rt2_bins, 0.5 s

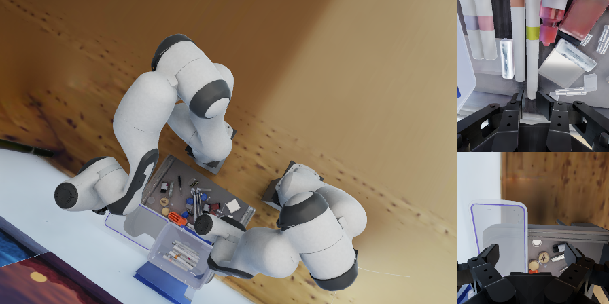R 347 -400 225, 0 0 -100, -100 1 0, 85. L 297 42 28, 9 31 -95, -99 -2 -11, 19. Camera 139 -35 1259, -14 -8 -99, -49 87 0

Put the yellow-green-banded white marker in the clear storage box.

0 128 128 128 128 128 128 0 128 128 128 128 128 128 199
